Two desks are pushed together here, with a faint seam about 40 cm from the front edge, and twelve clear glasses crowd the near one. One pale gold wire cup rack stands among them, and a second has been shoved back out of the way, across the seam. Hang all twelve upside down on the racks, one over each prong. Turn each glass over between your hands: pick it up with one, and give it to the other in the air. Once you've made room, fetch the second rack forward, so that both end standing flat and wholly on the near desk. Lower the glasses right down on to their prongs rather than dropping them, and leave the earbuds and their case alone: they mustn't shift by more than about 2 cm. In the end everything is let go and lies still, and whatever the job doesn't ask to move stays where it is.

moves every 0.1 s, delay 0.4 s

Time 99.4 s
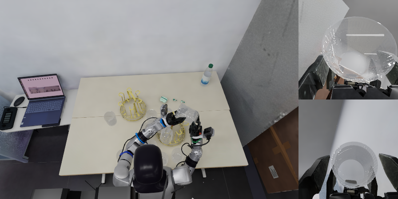C557 R549687341480412544534536587082e541760291 L538686346577437505470456416075e467735321

R498499500501499500486
hold
hold
hold
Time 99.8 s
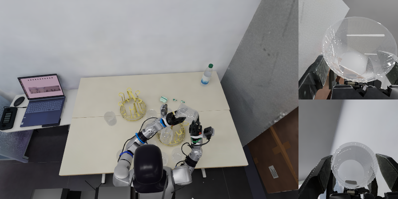C557 R549687341481412544533537587070e540760291 L538686346577437506470456415075e467735321

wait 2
L501501500500501501514
L501501499500501501508
L501501501499500501506
L500501503
L500500503
hold
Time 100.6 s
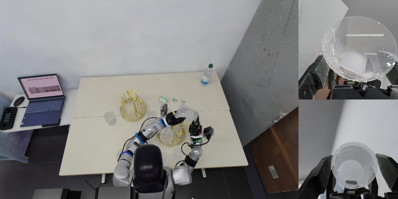C557 R548686341480412543532536588070e540760292 L538686345577437504469457415080e467735321

hold
hold
L495503501
L491507500
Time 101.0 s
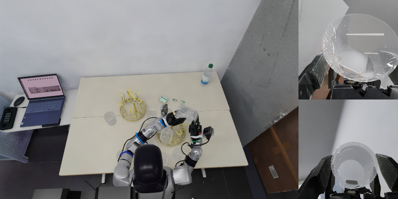C557 R548686341480412543532536588070e540760292 L538686345578437505470456415081e467735321

L483514499
L478519497
L479518495
L484515494
R501497504499500497490 L483515495
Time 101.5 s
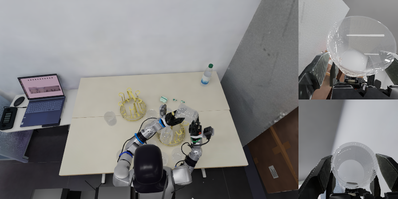C557 R548686341481412543532536588070e540760292 L535688346577437507470455416081e464737320

R503494508498500493490 L480518496
R503492514496500489490 L476522501503502506500
R505492518495500487490 L474523506506502510500
R504494523494500485490 L474525508508501513500
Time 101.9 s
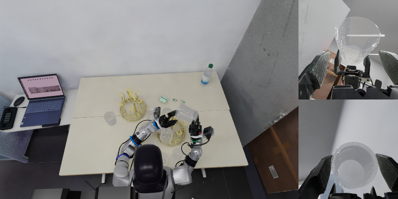C557 R548686342480412544533536587070e542759292 L528694346577437507470455416081e457741318

R504495526494500483490e526477517 L473526509507500514500
R502498528493501481490e523475516 L474527508508498515500
R501502530492502480490 L476528508508498516500
R501504529492502480490 L477527507507498516500
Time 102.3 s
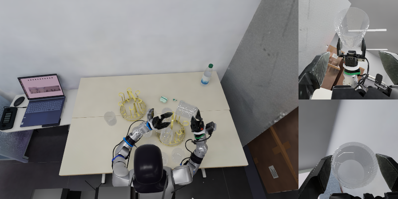C557 R548683347465419548538534586070e551754296 L518703348583445503474457414081e448742316

R499506529492502481490 L477528507507497516500e482495495
R499508528492502481490 L477527506507497516500e483495494
R499509526491502481490 L477525506507497516500
R500509524491502480490 L475524508507496516500
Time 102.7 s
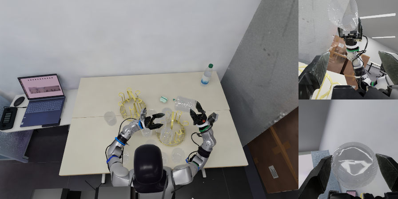C557 R547682357446435553546529584070e559744301 L509711350592461501484461409081e439739315

R500509522492501480490 L475525507507497516500
R501511521491501481490 L476525506507497517500
R502510518492502481490 L475526506506497517500
R503511516492502481490 L475524506506497517500
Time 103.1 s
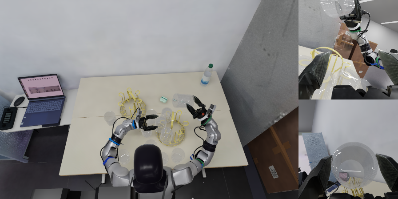C557 R544685366432456559554525580070e565734304 L501720351598479502494466406081e433736313

R503514516492502481490 L476523506506497517500
R504515514491502481490 L475523507506496517500
R504514512492502480490 L474523507507496517500
R505514510492501480490 L474522506507497517500
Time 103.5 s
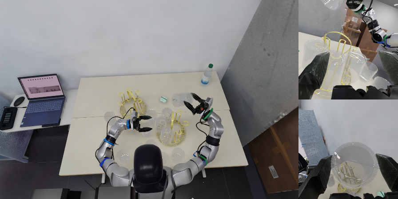C557 R543690373424481562559518579070e567724307 L493728352600499503503472404081e427733310

R505516510491501480490 L473523506507497517500
R506518509491501481490 L473523506506497517500
R506517507491500481490 L472522507507497517500
R505518507491499481490 L473524507506497517500
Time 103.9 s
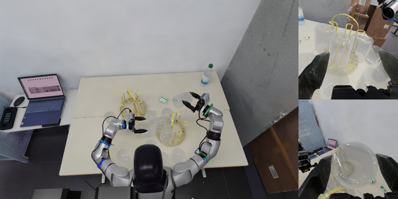C557 R542696377422507562562511577070e566715309 L485736354598518507511480403081e424729308

R503518507491498481490 L473524507506497516500
R497520506489496484490 L476526507505497516500
R493519505489495487490 L479525507505497514500
R496512503493497492490 L485520505503497510500
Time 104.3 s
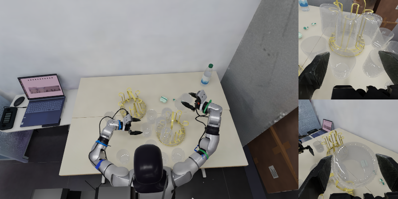C557 R542703380426532559563504578070e563708313 L477744354592537511516489402081e421727306

R497508502497499496490 L490517505502497507500
R497503501 L493516505501497504500
R494500501501499500490 L495515504501498503500
R494495501 L495512503500498502500
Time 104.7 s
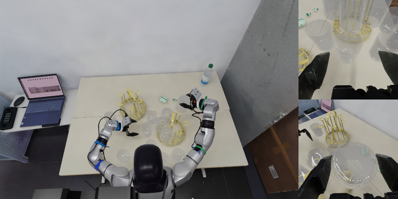C557 R540711382430552548558504581070e558704317 L472752355586550514518497402081e420727305

R496492500503500502490 L497509503
R496493500503500502490 L499509503
R497491499503500503490 L500509503
R497491500503500503490e504495495 L500509503
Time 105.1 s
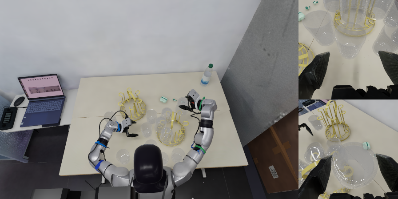C557 R539714381431556546558504582070e558706318 L472756356584552515518498402081e421728305

R498491500503500503490e505495494 L500508503
R497493500503500502490 L498506503
R495491501504499502490 L496504503
R497489501504500502490 L495503503
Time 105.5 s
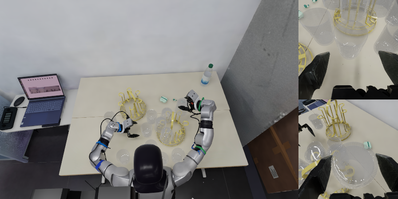C557 R539716381431556545557505582070e559706317 L473758356584552515519498402081e421729305

R499489502503500502490 L495502502
R499490502503501502490 L495502502
R500490502503501502490 L495502502
R499491501503500502490 L496502502
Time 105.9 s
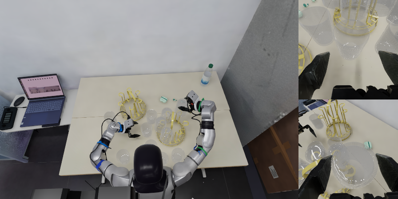C557 R538716380431556545557504582070e560706316 L474759356584552515519498402081e422730306

R499494501 L497501501
R499495501
R499497501
hold
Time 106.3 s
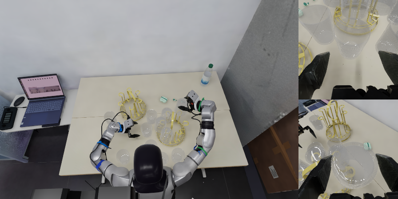C557 R538715380430555546557504582070e560705316 L473760357584553515520498402081e422730306

hold
hold
hold
R499502499501499498490 L505503501
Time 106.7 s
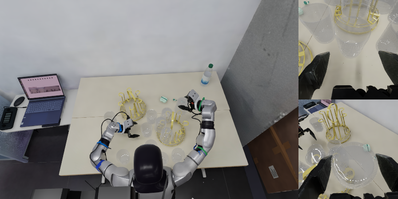C557 R538714381430553547558503582070e560705316 L473760357583553516520498402081e422730305

R498505497502498497490 L510506502
R498509497502499498490 L517511503
R499510499 L521516502
R498510500 L524517503
R499511500 L524517504
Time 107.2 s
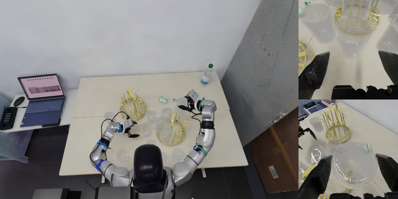C557 R538714380430554547556502583070e561706316 L474760357584552517520498402081e423731306

R499514499 L522516504
R500514499 L521515503
R500515499 L515511502
R500516499 L513508501
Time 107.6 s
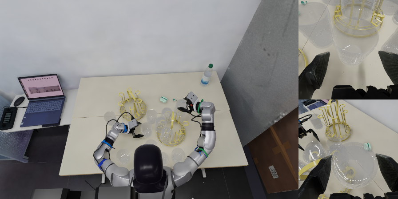C557 R537719380430554547556501583070e562709314 L482766359584552516520498402081e426734309

R500519499 L508503500
R499519499 L505501500
R499519500 L503500499501501501477
R499517500 L503499499501502501477
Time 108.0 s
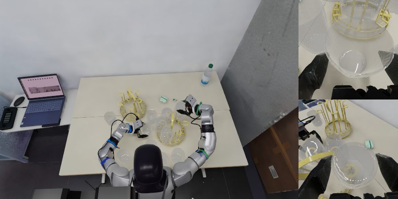C557 R537726379430554546556502583070e564712313 L487770360583553517521497402081e430736311

R499511500 L504499499501502501484
R500509500 L504499498500502501484
R499508500 L503499499500501500484
R500509500 L502499499
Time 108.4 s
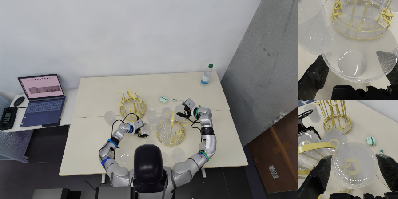C557 R537734379430555546556502583070e565716311 L487771360583553517522498402075e431737311

R500508500 L502499499
R500507500
R501507500
R501506500
